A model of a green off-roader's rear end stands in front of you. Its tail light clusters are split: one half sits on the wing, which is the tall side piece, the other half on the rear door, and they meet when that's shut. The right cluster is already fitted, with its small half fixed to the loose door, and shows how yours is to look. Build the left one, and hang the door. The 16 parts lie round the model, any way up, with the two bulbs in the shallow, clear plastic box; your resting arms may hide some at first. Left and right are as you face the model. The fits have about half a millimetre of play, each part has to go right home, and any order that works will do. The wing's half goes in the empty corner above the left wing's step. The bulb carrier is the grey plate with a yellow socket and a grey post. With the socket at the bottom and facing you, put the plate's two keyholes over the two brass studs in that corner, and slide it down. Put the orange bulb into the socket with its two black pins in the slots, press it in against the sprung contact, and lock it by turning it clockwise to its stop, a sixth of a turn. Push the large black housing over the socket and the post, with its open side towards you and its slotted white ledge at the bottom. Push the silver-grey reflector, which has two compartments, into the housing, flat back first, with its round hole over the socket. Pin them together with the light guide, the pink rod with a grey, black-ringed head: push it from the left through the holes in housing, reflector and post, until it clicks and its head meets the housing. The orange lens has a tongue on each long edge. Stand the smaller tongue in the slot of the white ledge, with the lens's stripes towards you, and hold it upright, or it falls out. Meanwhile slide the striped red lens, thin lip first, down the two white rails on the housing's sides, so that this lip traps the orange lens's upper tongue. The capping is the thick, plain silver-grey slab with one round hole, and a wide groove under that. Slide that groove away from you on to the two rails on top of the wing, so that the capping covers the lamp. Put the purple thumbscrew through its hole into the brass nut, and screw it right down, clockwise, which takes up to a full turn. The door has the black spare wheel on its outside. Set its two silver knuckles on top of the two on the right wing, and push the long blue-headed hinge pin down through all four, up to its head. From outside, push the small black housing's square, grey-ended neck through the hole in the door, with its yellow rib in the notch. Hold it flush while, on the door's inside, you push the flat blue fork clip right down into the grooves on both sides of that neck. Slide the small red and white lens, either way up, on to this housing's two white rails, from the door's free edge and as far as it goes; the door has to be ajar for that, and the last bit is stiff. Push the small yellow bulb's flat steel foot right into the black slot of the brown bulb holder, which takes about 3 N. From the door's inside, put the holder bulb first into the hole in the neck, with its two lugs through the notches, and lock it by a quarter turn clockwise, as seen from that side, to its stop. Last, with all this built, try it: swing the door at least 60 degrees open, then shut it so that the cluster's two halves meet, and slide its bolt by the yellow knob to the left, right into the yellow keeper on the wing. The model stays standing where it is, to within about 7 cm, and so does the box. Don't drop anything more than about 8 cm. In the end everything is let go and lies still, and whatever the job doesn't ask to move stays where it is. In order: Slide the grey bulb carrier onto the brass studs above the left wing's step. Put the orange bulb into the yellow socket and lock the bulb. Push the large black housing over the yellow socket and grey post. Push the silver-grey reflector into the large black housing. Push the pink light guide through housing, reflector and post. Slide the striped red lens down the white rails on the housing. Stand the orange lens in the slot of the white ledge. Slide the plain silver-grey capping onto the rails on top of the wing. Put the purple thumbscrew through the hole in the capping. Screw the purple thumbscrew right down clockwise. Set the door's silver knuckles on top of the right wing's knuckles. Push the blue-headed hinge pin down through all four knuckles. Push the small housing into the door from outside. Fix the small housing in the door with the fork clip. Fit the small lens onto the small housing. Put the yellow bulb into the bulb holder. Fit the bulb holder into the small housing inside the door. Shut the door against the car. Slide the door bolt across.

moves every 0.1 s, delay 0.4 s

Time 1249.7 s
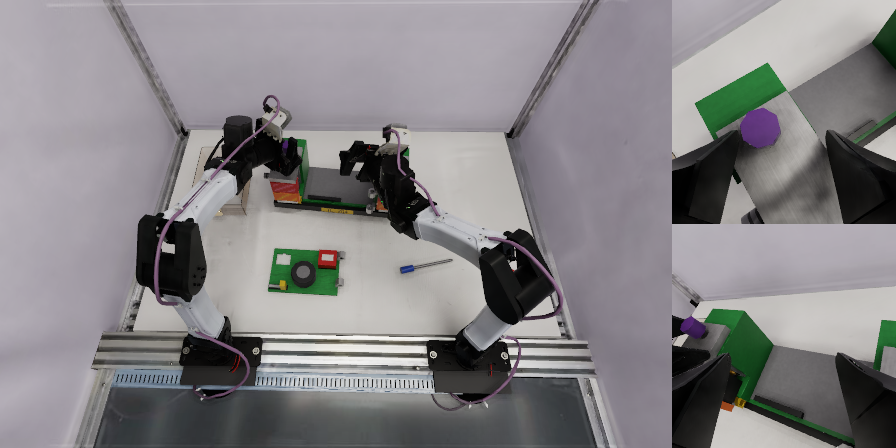C560 R514679407470507595592530526089 L474693412559540570577498436073

L486487510505462498500
L485486509505462498500
L485486509505462499500
L486487509505462499470
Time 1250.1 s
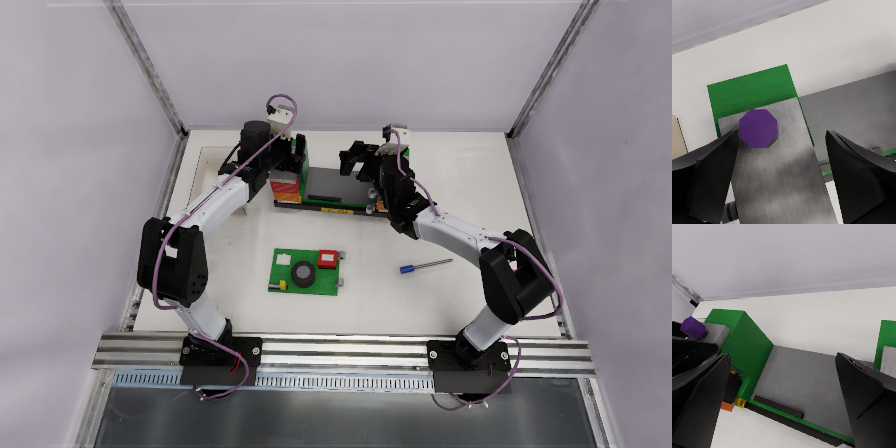C560 R514679407470507595592530526089 L475693414535541584593498462073

L486490507505462499470
L486492505504462499478
L487493503504462499500
L489492502504470500460
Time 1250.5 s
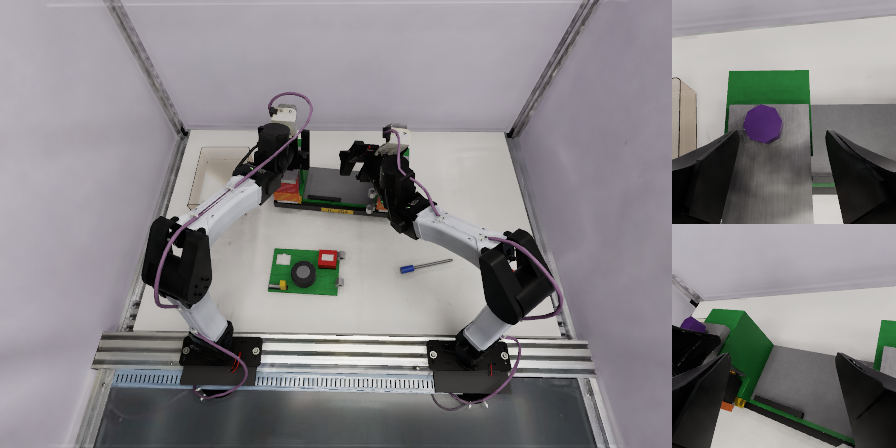C560 R514679407470507595592530526089 L476692415510540591599499489066

L489493500504479500460
L492493499505487499467
L498493500505492499475
L499493500504493500475
